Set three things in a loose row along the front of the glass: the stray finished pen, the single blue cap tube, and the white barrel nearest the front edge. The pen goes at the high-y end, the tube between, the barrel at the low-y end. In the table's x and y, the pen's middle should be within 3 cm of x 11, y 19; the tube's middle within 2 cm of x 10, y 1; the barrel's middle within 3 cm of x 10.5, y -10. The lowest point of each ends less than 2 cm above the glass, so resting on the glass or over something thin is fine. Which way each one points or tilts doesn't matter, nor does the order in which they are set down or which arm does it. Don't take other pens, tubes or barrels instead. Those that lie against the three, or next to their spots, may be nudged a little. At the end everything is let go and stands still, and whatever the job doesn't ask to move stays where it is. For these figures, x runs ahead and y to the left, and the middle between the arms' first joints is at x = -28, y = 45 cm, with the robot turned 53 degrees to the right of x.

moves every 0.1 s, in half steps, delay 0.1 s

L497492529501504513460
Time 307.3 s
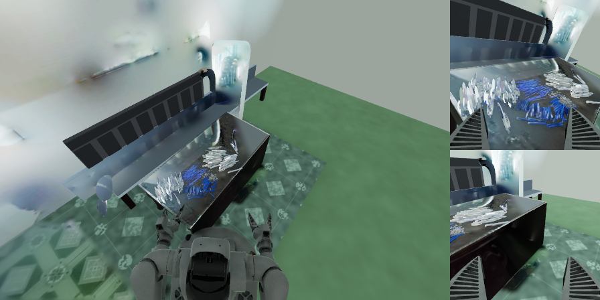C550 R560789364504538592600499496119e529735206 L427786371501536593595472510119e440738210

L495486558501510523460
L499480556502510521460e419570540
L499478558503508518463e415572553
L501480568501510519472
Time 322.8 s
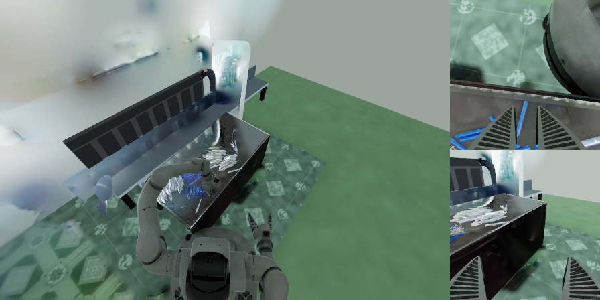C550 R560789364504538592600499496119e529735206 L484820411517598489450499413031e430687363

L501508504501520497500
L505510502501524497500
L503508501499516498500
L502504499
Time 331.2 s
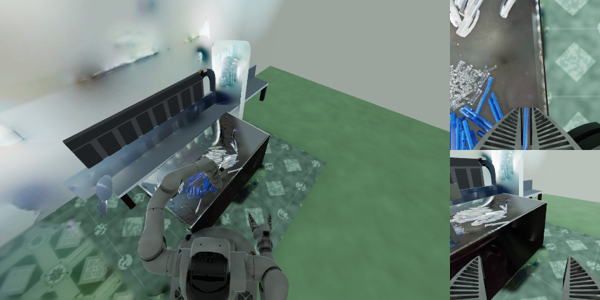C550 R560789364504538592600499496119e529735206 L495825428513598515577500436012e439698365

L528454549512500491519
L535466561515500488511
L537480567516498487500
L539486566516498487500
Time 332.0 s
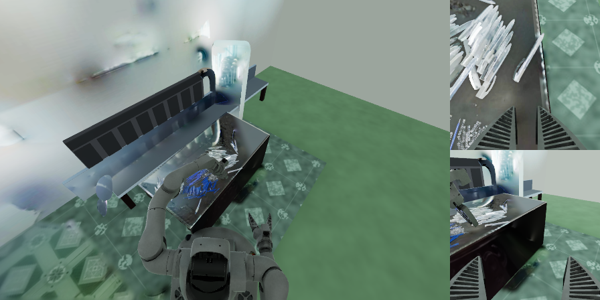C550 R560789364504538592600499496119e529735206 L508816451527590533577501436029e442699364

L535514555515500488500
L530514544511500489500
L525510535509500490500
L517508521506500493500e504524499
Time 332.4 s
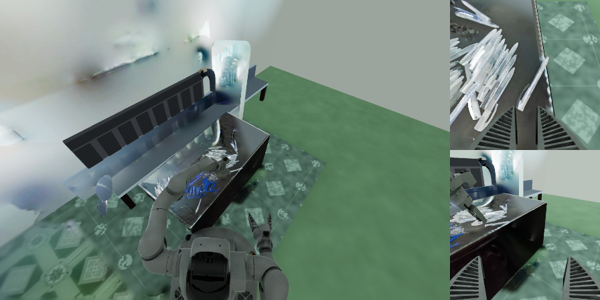C550 R560789364504538592600499496119e529735206 L514818462534584542577500436029e446704364

L513512516507500495500e494524500
L509520512507500495500
L507518512506500493500
L507512512505500496500
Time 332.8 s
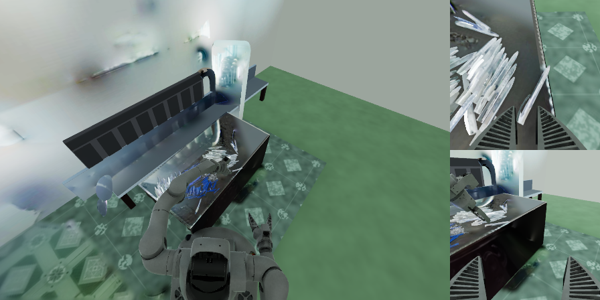C550 R560789364504538592600499496119e529735206 L517819465538581546577501436029e446708364

L506510509503500497500
L507508508503500497500
L506508509505500496500
L506508509
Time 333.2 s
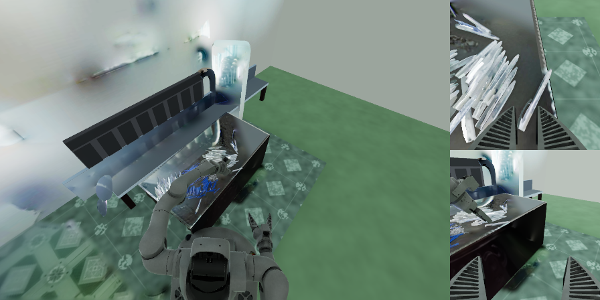C550 R560789364504538592600499496119e529735206 L518821467540578548577500436029e447710364

L503508507504500499500
L504506505
L503504501
hold
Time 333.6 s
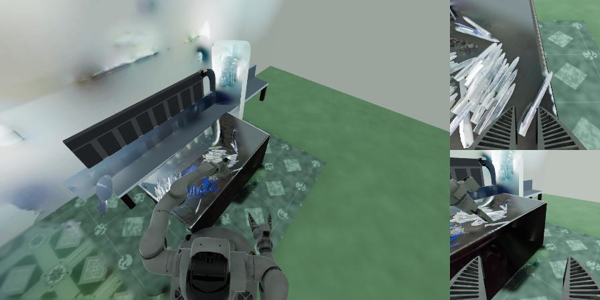C550 R560789364504538592600499496119e529735206 L518821468541577549577500436029e447712363

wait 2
L499504498
L500508496
L500510496
L502512499
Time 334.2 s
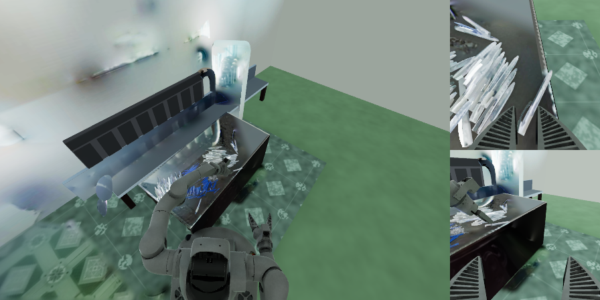C550 R560789364504538592600499496119e529735206 L519822468540577549577501436029e447712363

L500512500
L502512499
L502510499
L501510497
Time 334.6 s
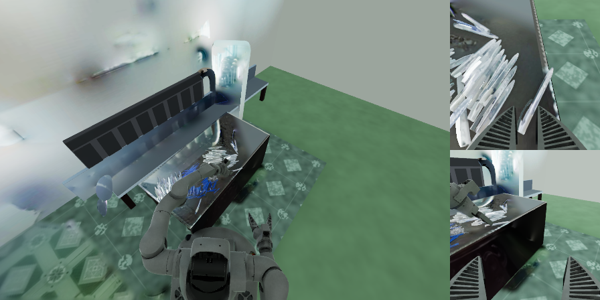C550 R560789364504538592600499496119e529735206 L518824468540577549577501436029e448714363

L501508497
L500506500
L500504500
L502504499
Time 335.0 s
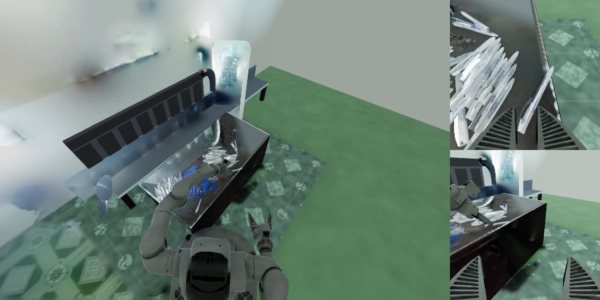C550 R560789364504538592600499496119e529735206 L518826468540577549577501436029e449714363

hold
hold
hold
hold
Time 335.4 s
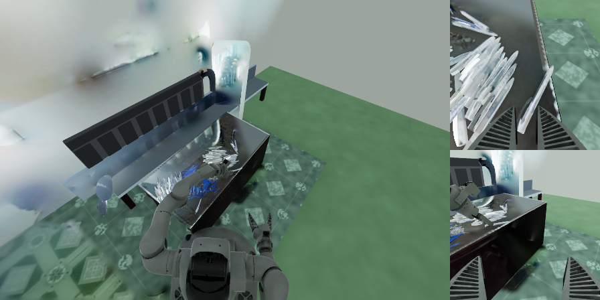C550 R560789364504538592600499496119e529735206 L519826468540577549577501436029e449715363

L500500500500500500471
L500500500500500500471
L500500500500500500489
L500500500500500500490
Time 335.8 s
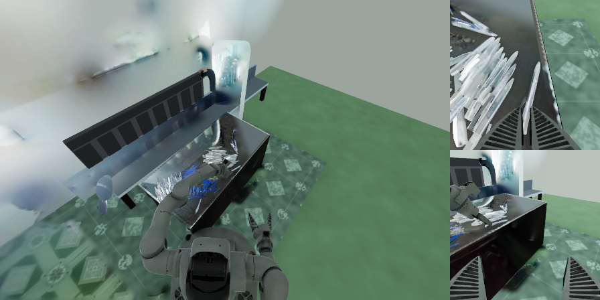C550 R560789364504538592600499496119e529735206 L519826468540577550577501436011e449715363

L500500500500500500490
L500500500500500500490
L495492493
L491486488
L479476478500498500490
L470472469500496500490
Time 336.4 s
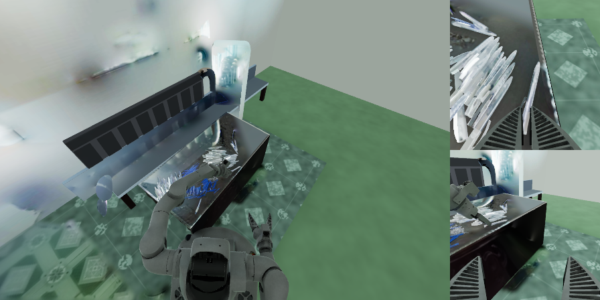C550 R560789364504538592600499496119e529735206 L518825466540577550577501436010e443713364

L459476456499494498490
L452480448499492498490
L453484452500492500490
L455490451500492500490
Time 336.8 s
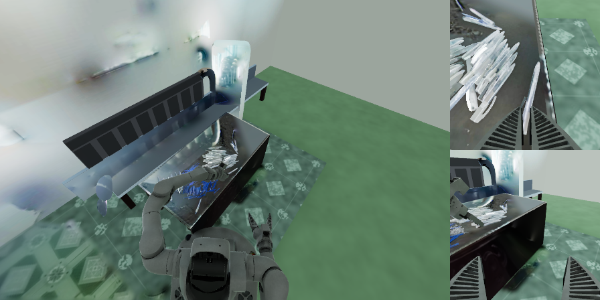C550 R560789364504538592600499496119e529735206 L511821456538577551579501439010e425711364

L457494450499492498490e422518477
L462500453499494498490e430522476
L465514460498496501490
L475512469
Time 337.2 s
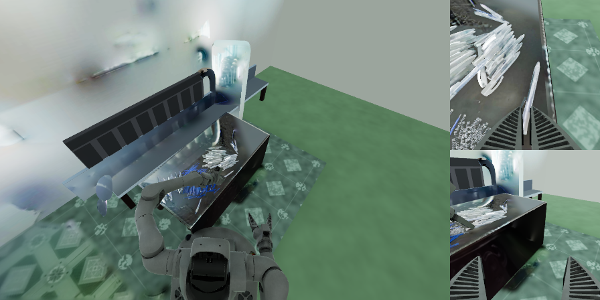C550 R560789364504538592600499496119e529735206 L503820448537577553582500442010e411713360

L482508477500496500490
L484510481
L488510481
L489508487
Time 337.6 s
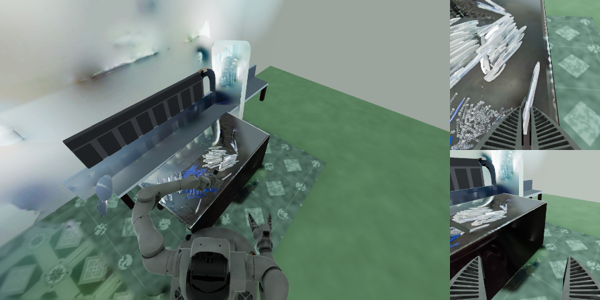C550 R560789364504538592600499496119e529735206 L500822443535577553583501444010e407714358

L493504494
L497504497
L499508496
L497510497
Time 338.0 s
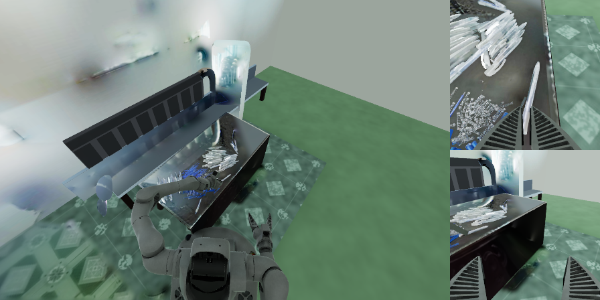C550 R560789364504538592600499496119e529735206 L499823442535577553583500444010e405715357

L497508497
L497508497
L499506496
L501502497499498498514
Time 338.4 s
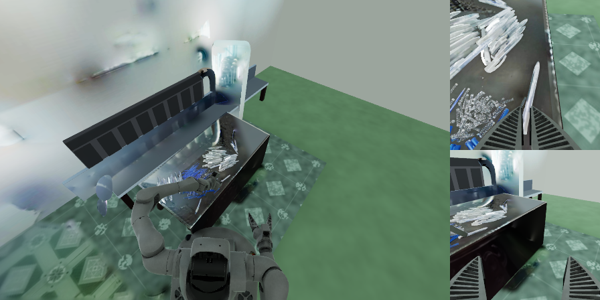C550 R560789364504538592600499496119e529735206 L498825441535577553583501444010e405716357

L502500499500498500512
L502500499500498500511
L504498499
hold
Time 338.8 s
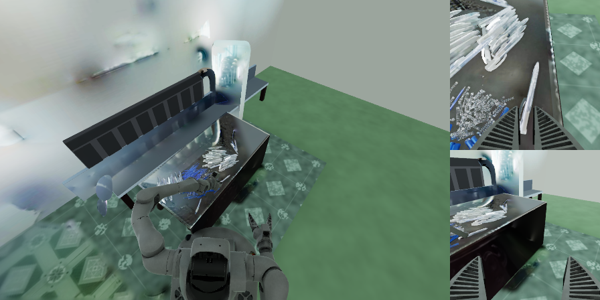C550 R560789364504538592600499496119e529735206 L498826441535577553583501445020e405716357

hold
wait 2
L499490496
L495480493
L490466491
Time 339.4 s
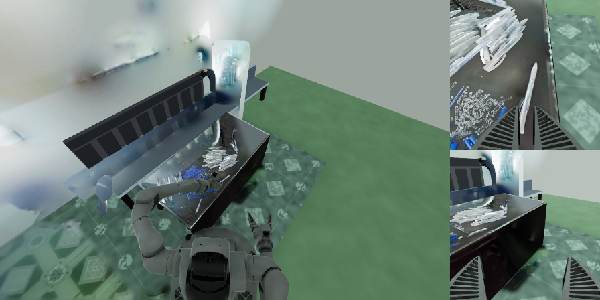C550 R560789364504538592600499496119e529735206 L498824440535577553584500445021e404716357

L487458488
L483442483
L479432478
L485454489
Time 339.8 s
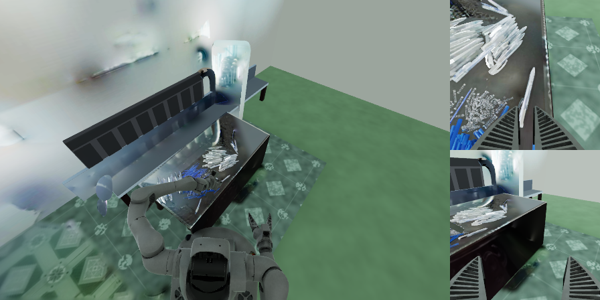C550 R560789364504538592600499496119e529735206 L496815437535577553584500445021e400712355

L491484499e486500493
L496500500e494508496
L494508496
L495506498
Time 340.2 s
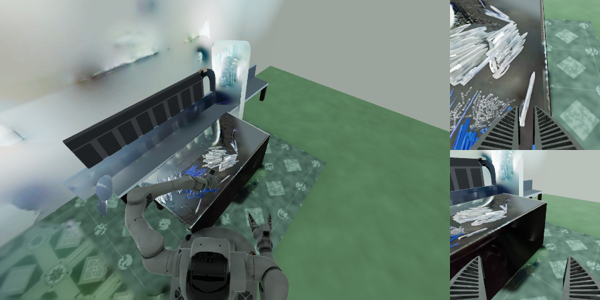C550 R560789364504538592600499496119e529735206 L495811436535577554584500445021e397710354

L496504500
hold
hold
hold
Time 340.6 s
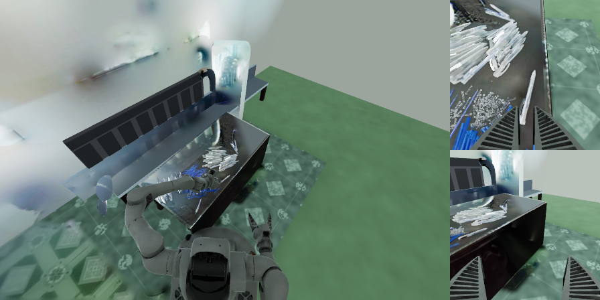C550 R560789364504538592600499496119e529735206 L495811436535577553584500445021e397710354

hold
hold
hold
hold
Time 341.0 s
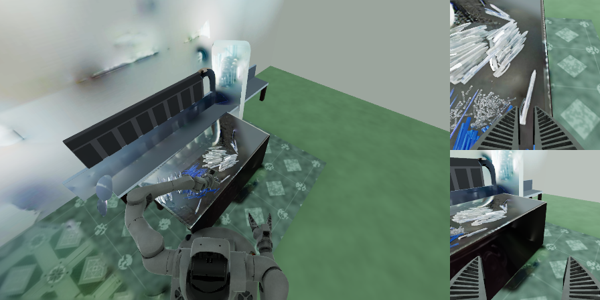C550 R560789364504538592600499496119e529735206 L495811436535577553584500445021e397710353

hold
hold
hold
hold
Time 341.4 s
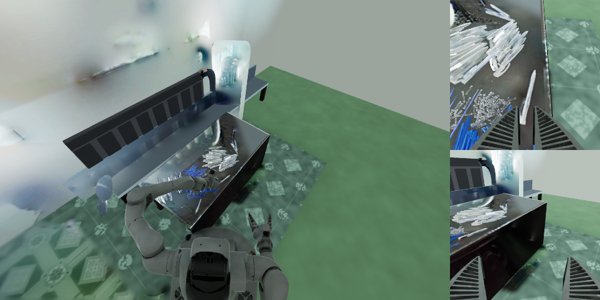C550 R560789364504538592600499496119e529735206 L495811436535577553584500445021e397710353

hold
hold
hold
hold
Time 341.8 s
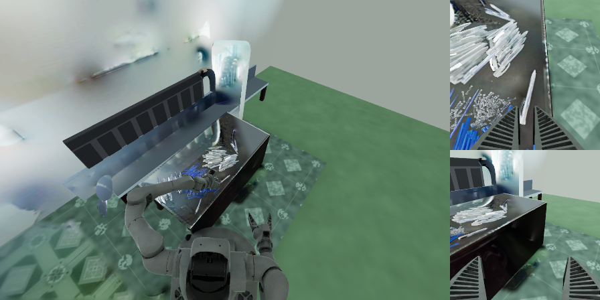C550 R560789364504538592600499496119e529735206 L495811436535577553584500445021e397710353

done
